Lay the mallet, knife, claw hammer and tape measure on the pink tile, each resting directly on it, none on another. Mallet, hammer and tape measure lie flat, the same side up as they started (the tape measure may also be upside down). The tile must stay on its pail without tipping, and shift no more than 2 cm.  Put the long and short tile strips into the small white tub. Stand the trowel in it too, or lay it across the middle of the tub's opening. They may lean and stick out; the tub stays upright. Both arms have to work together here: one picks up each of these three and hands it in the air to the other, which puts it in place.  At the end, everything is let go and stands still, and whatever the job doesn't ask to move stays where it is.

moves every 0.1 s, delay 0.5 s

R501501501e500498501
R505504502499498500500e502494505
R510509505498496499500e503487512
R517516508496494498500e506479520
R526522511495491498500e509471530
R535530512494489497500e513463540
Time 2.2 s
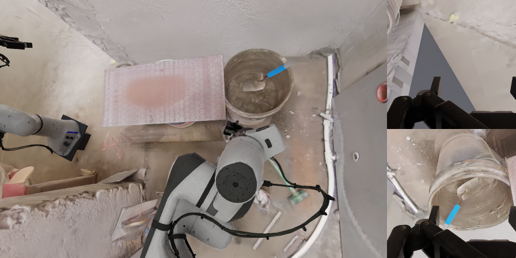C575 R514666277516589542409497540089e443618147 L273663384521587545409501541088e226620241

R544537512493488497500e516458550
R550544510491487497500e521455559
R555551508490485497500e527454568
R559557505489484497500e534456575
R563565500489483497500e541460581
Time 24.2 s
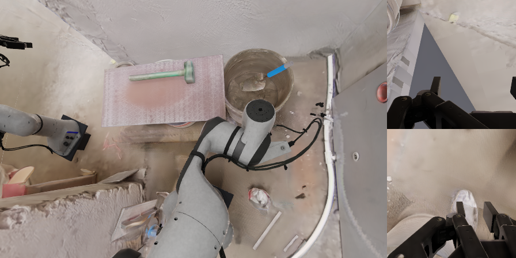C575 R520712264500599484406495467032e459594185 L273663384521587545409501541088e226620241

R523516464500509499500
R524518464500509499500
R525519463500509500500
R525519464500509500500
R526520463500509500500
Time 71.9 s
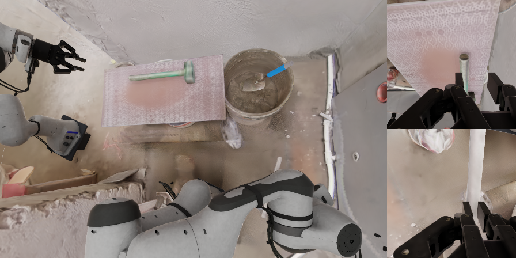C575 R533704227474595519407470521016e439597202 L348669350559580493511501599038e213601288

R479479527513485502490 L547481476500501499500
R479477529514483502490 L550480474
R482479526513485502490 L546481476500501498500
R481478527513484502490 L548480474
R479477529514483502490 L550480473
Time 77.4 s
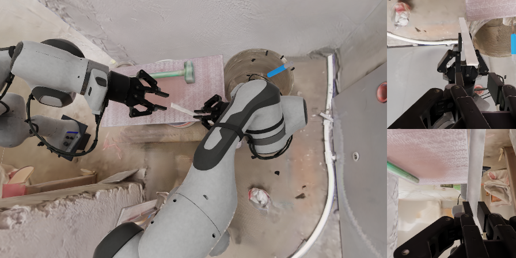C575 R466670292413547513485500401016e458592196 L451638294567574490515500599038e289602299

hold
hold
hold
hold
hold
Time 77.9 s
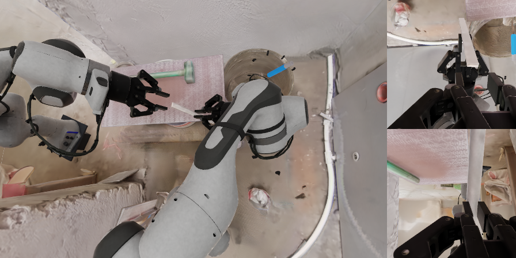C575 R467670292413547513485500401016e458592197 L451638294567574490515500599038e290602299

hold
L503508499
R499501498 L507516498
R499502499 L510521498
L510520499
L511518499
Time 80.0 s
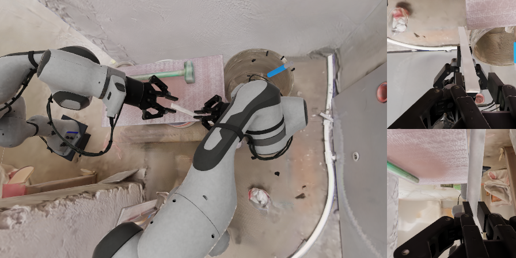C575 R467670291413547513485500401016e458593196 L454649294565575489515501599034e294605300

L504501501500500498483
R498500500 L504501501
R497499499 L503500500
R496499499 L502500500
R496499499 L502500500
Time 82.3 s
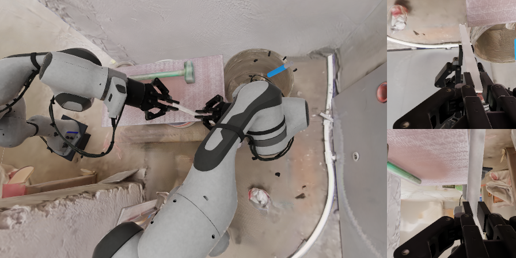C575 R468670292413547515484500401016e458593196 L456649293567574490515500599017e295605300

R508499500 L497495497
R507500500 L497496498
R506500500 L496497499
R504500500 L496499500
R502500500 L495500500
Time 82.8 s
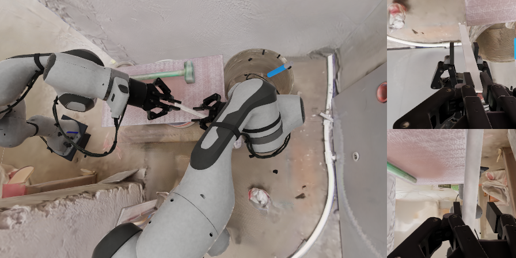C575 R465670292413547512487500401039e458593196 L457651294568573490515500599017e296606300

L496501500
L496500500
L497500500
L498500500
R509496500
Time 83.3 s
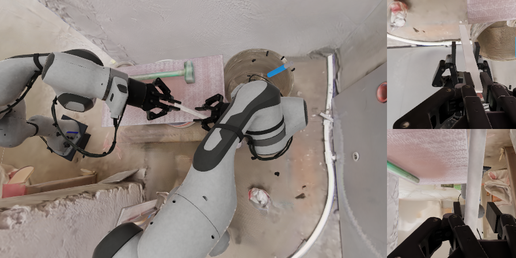C575 R467670291413547514484500401039e458593196 L457650293568573489515501599017e296606300

R517491498
R524488498 L486497507501500501490
R528486498 L473494513
R527488497499498498500 L463491517501499502490
R527499503499496492500 L454490521500499503490
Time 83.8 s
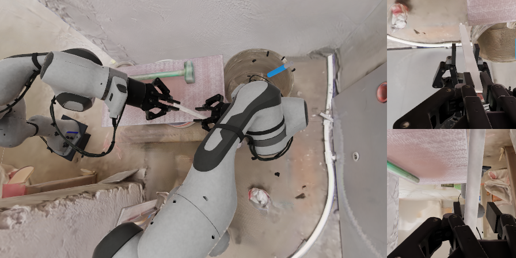C575 R467670291413547514484500401039e458593196 L456649293567573489515501599017e295605300

R527509509499496486500 L450490522500499503490
R526516514500495482500 L450491522501499503490
R527521519501496479500 L449493522501499503490
R528523522502496477500 L449493521501499503490
R527523522503495478500 L451494520501499503490
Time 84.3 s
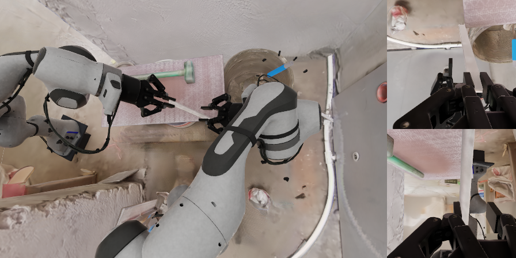C575 R474665291413546517482502402039e459592197 L450647297566574489515501599017e289602300

R528523522503495477500 L451495520501499503490
R529523523503495477500 L451495520
R528522523503495477500 L453496520501499502490
R528522523503495477500 L452497520
R528522524503494477500 L451497521501499502490
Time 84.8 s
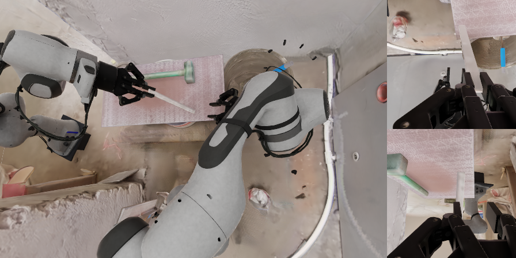C575 R482670296423562515484505401039e460592199 L434641305564576490514501599017e275596300

R527520523503494478500 L453498520
R527519524504494477500 L452498520501499502490
R527518524504494477500 L452499520
R525517523504495478500 L453500519501499502490
R524517522504495478500 L453501520
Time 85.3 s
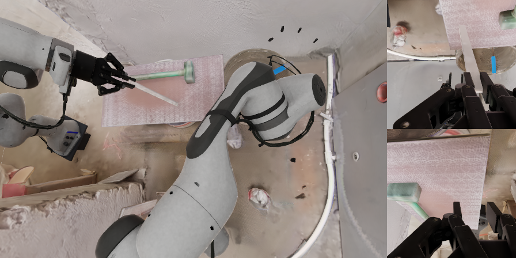C575 R490677302439578516488510401039e460592200 L419638313562578491513501599017e262593299

R523517521503495477500 L452501520
R522517520503495477500 L454502519502499501490
R520516519503495477500 L453502519e464504486
R520515519503496477500 L453503519502499501490e465506485
R519514518503497478500 L455503519
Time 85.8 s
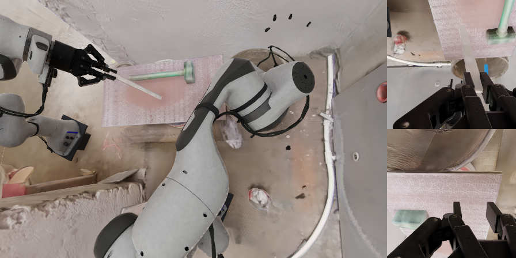C575 R498683309458589517493516401039e459592202 L402636321560580491512501599017e248592297

R518513519504497478500 L455504519502499501490
R519513519504497477500 L454504520
R518512519504496478500 L456504520501499501490
R518511519504496478500 L455504520
R519511519504496478500 L454503521502498501490
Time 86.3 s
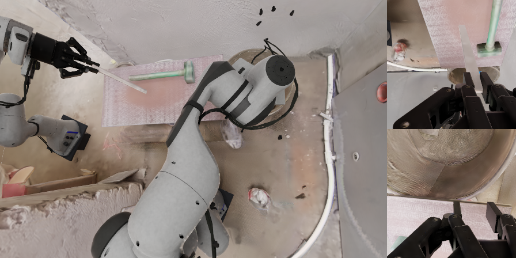C575 R505689314480596518501519402039e458592203 L386636328559581492512501599017e235593295

R519510519504497478500 L456503520502498501490
R520511521504496478505 L455504521503498502490
R520511523505496478505 L454505523503499502490
R518510523505496479500 L455505524504498502490
R518512526505495482500 L455507525504498502490
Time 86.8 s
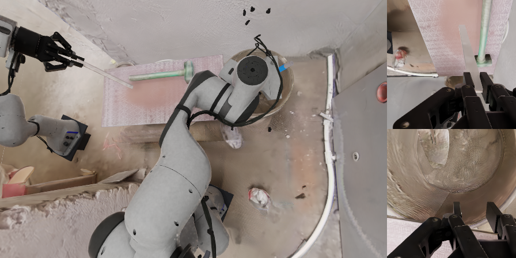C575 R511694319503598521508520402039e457593205 L370637335558581491512502599017e224596292

R518512528505494484500e520500521 L454508526505498502490
R517512529506494486500 L456509525505498502490
R516514532506494489500 L456510527505498502490
R515515534507493492500 L455511527504498502490
R513513536507493494500 L457512527504498503490
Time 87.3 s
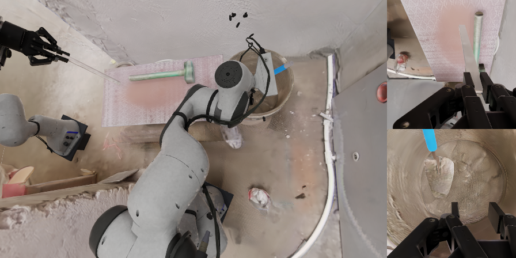C575 R519699323527594523514519403044e458593209 L355637342557581490512504599017e215600288

R513512538507493496500 L457513528504498503490
R512512540507492497500 L457515528504498503490
R510512541507492498500 L459515528504498502490
R510513541507492499500 L458516528505498502490
R509514541507492500500 L459516528505498502490
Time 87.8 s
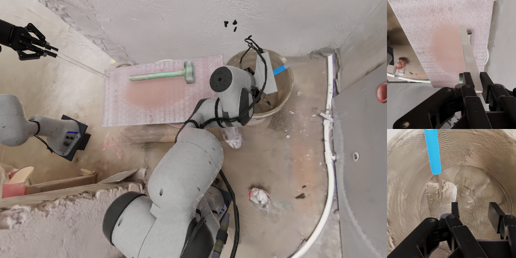C575 R528705327541588526520519404044e466593216 L339639350557581490512504599017e207605285

R509513539506492500500 L461516527504498503490
R504509534506493501500 L470512521504498503490
R502508531505493501500 L475510519504498503490
R499506529505493500500 L478509517504498503490
R497505528505493499500 L479509517504498503490
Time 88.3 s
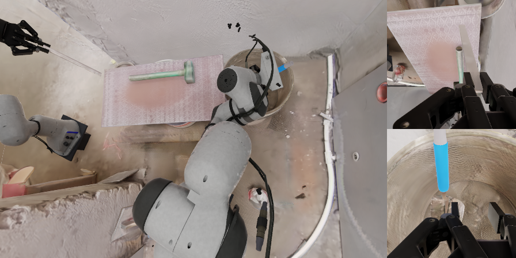C575 R536711334544585530525521405044e480595222 L325644359557581491512503599017e202609282

R496504526505494500500 L479509517504498503490
R494503525504494500500 L481508515504498503490
R493502524504494500500 L484507514504498503490
R492502523504494500500 L485506513504498504490
R492502521504494500500 L486505512504498504490
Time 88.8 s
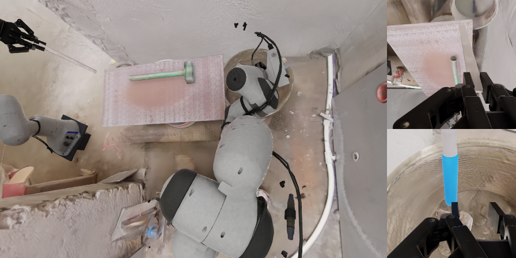C575 R542715339544584533527523406044e490599225 L316647364558581490512503599017e200611281

R492502521503494500500 L486505512504498504490
R492501520503494500500 L486505512504497503490
R490500519503494499500 L488504511504497503490
R490500518503494499500 L490503510504498503490
R489499517503494499500 L492503509504498504490
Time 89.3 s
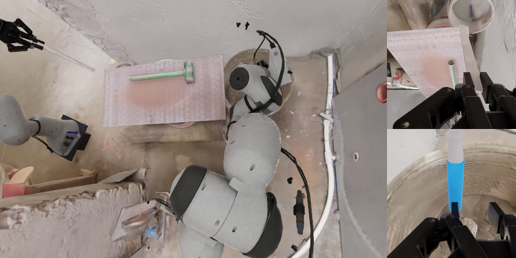C575 R544717342544583534528524407044e494601227 L312649366558581490512503599017e199612280

R488499516503495500500 L493503508504498504490
R488498516503495500500 L493503508504498504490
R488498516503495500500 L493502508503498504490
R489498514503495500500 L495501507503498503490
R493499509502497501500 L497500505502498502490
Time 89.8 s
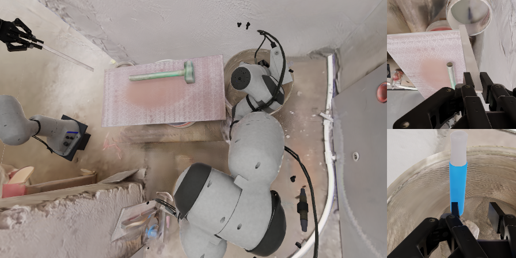C575 R545717343544583535529524407044e496602228 L311650367558581491512503599017e199612280

R497500504 L499499503
L501498502
L502498501
L502498501
L501498501
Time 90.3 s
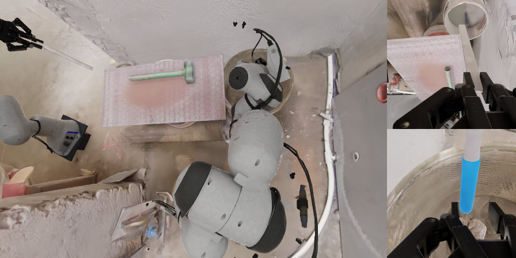C575 R542717346543582538533526409044e496602229 L309651369556583493512501599017e199612279

L501499502
L501499502
hold
hold
hold
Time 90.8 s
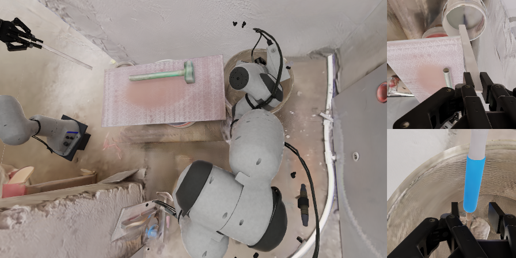C575 R542717347542582539533527409044e496602229 L309651369555583494511500599017e199612279

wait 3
R503505502 L506515501
R507511505499498500500 L511529501
R509515507 L514540501
R511518509499497501500 L517548500
R511519510 L517550500
R510518511 L517548499
R508516511 L518547499499503498490
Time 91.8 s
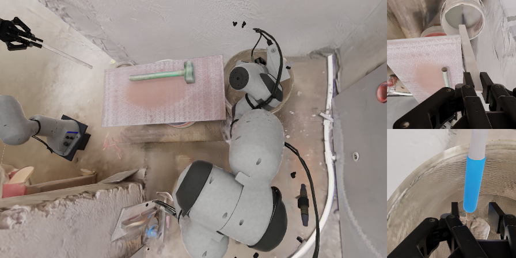C575 R542717347542582539533526409044e497603230 L310652370556583495509499600017e200612279

R506514511 L519547498499503498490
R505512510 L519545498499503497490
R504508508 L520546497499503497490
R503505506 L521547497498502497490
R502503505 L520546497498502497490
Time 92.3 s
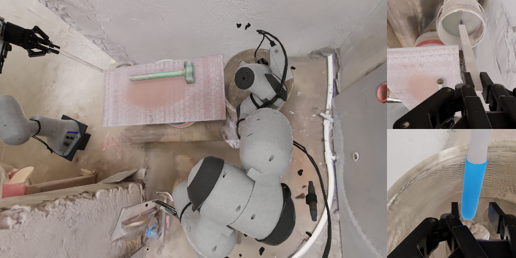C575 R546723348540583539534526410044e502606232 L315669371554584496508499600017e202609282

R501502504 L520547497498502498490
R501502504 L520548497499502498490
R501502503 L520546497
R501502502500501500460 L520547497
R501501501500501500460 L519548497498502500490
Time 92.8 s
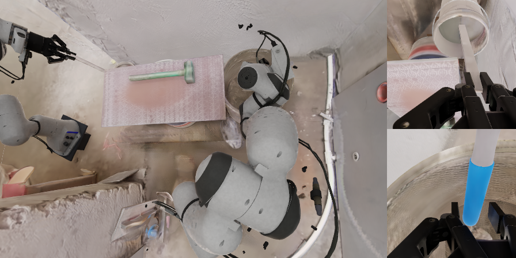C575 R547725350539583539535526410044e505608233 L321685371554584496508499600017e207605289

R501501500500501500460 L518548498
R501500499499500500470 L517549499
R500500499499500500479 L517550500
R500500499499500500479 L516548500
R500500499499500500479 L510535500
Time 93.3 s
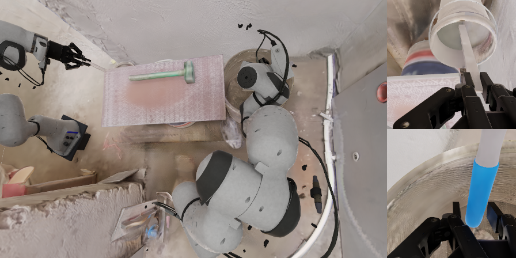C575 R547726351540583540535526410031e505609234 L328701371555583496509499600017e215600301

L509529502
L508524503
L508523503
L507520502500501500490
L506517501e519501515
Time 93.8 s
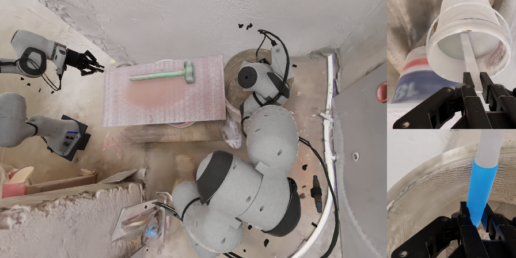C575 R547726351540583540535526410022e505609234 L335718370554584494510501600017e226597315

L505515501
L504514501
L503513501
L502512501
L502512500
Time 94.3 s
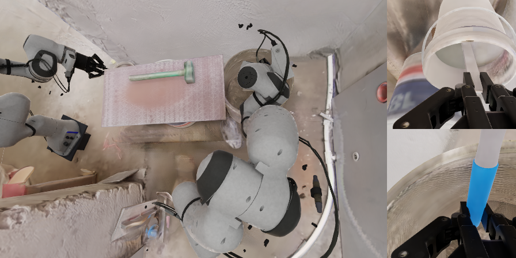C575 R547726351540583539535526410022e505609234 L338725370554584494510501600017e234597323

L502511500
L501508499
L501506499
L500504499500500499523
L499503499500500499523
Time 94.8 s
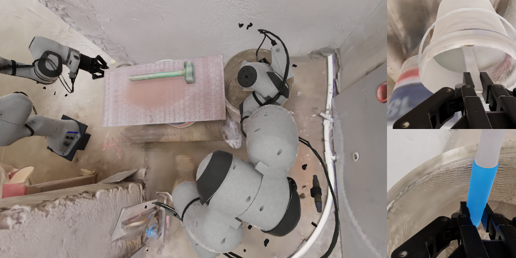C575 R547726351540583539535526410022e505609234 L339729371553584494510500599017e238598326

L499503498500500499522
L498503498499500499515
L499503498499500500506
L499503498
L500502498
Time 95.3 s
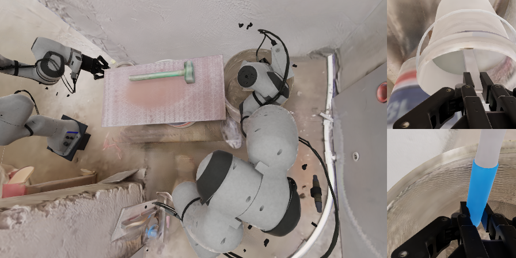C575 R547726351540583539535525410022e505609234 L340730371553585495510500599025e239598328

L500501499
hold
hold
hold
hold
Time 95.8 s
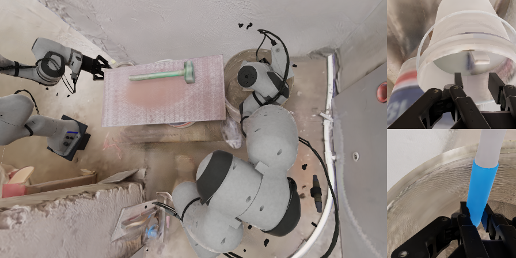C575 R547726351540583539535525410022e505609234 L340731371553584494510500599040e239598328

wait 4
R500488499 L487480501
R500476499 L475460502
R498463499500500499490 L468440499e446492430
R496453498500499496490 L461428495e434498417
R486442493499496491490 L460419490e427506411
R486454491499496491490 L467432489e436509427
R480450486497495488490 L468427488e436516426
R476446483497493486490 L469427485501498499506
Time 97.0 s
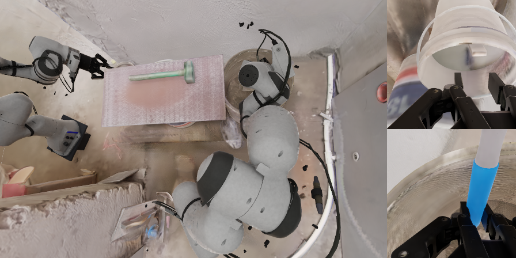C575 R547723351538584539535526410022e504607233 L338724372555584494511500599040e235598322

R472438481496491484490 L471426482501498500506
R469431480496490482490 L474424481500497501508
R468428478496489480490 L477423481499495502500
R468427477497489479490 L486425481496490503500
R468427477498489479490 L494428480493485505500
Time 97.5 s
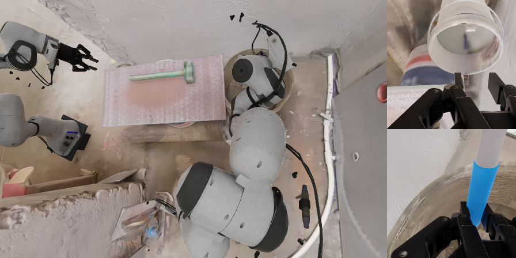C575 R542708351542581541544521413022e492601227 L330701371554584493511501599040e219598301

R466426479499489480490 L505441481490481507500
R465425481499488481490 L513451482488478508500
R467429483500489482490 L517465485488478508500
R471434484500490484490 L519474488488480508500
R475442485500492486490 L517482492489482507500
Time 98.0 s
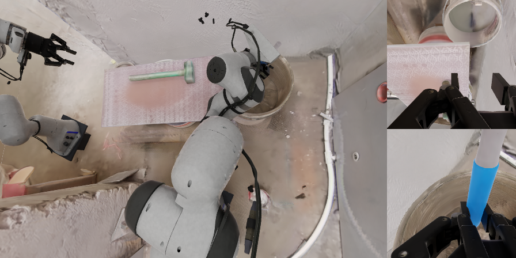C575 R530687346551575542560504420022e469594218 L326671364557582492506505600048e207605285

R476446486500492488490 L517484494489482507500
R476446487500492488490 L517484495489482507500
R476449488500493489490 L516484495489482507500
R471451487502494495490 L519480493488480507500
R467453487505495501490e495506457 L522477492487478507500
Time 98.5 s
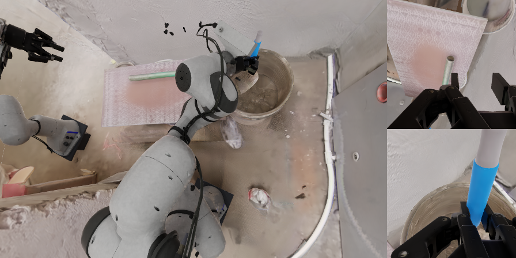C575 R519666342559565548571488430022e449594205 L333655357555584493483519597048e208605280

R463460487506496504490 L525474490486477507500
R460466487506496505490 L527473490486476508500
R458474486505496501490 L529472491485475508500
R457479486503496498490 L529472491485475508500
R457481485503496495490 L530472492485475508500
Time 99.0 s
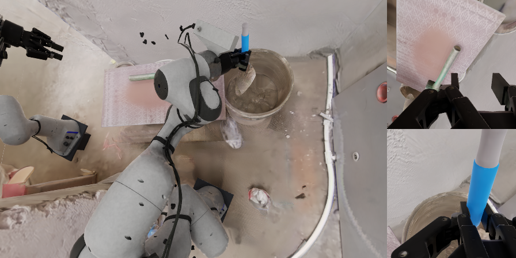C575 R510652339560559553575480437022e442596194 L340646353553584492464531588048e215602280

R457481485502496494490 L530472492485475508500
R457481485503496494490 L530472492485475508500
R457480485503496494490 L530472492485475507500
R457480485503497494490 L531472492485475507500
R457480485503497494490 L531472492485475507500
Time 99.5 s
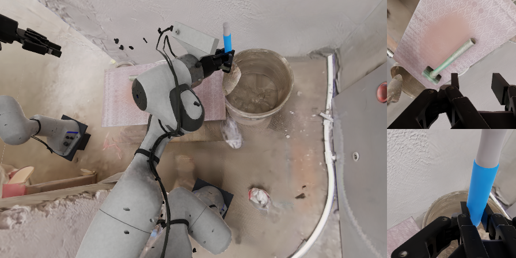C575 R496646336557558559579481442022e440599184 L351635346551585491440543568048e223598281

R456479485503497494490 L531471492485475507500
R456479485504497494490 L532471493485475507500
R456479485504497494490 L532471493484475507500
R456480485504497494490 L532471493484475507500
R457480486504497495490 L533471493485475507500
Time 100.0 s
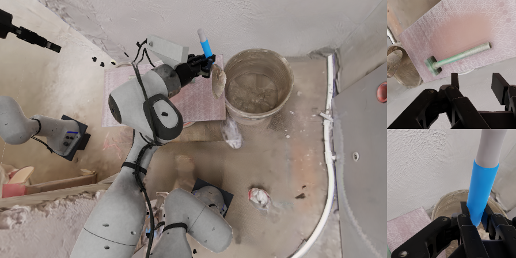C575 R481644332558553562581473447022e436603175 L362623340550586489423550540048e232595283

R457480486504496495490 L534471493485475507500
R456479486504496495490 L537474493485475507500
R456479486504496495490 L539477493484474507500
R455478486504497495490 L542483494485474507500
R455477487504497495490 L544487495485474507500
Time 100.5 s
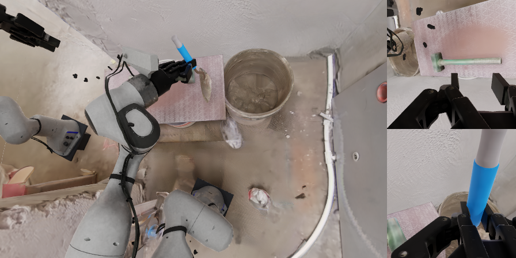C575 R466641328560547565580464452022e433607168 L373611334549586486414550507048e242593287

R454475487504496495490 L546494497486475507500
R453475488504496495490 L546499499487475507500
R455475488504496495490 L544502501489477507500
R459476489504497496490 L541503503491480506500
R465477491504497497490 L536503504493482505500
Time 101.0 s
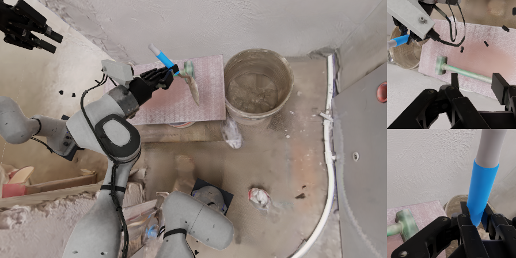C575 R452640324560542568579456457022e432611163 L387602327550585482414544473048e253592293

R475478493503498499490 L527501506496487503500
R478479494503499499490 L523501506497488502500
R480479494503499500490 L521500506498489502500
R479479494503499500490 L520501506499489502500
R480479494503498500490 L519501506500490502500
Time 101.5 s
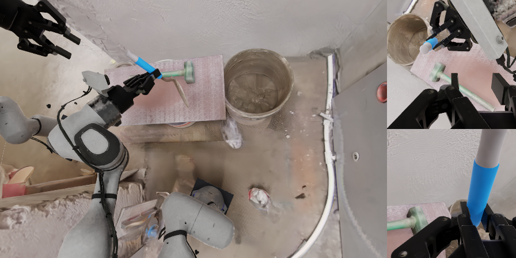C575 R439638321559536572577450461022e431614159 L401603322548585479421531447048e263593300

R480480494503498500490 L518502506500491501500
R481480494503499500490 L517502507500491501500
R482480494503499499490 L517502507500491501500
R482480494503499499490 L516501507500492501500
R485480495503499500490 L514501508501493501500
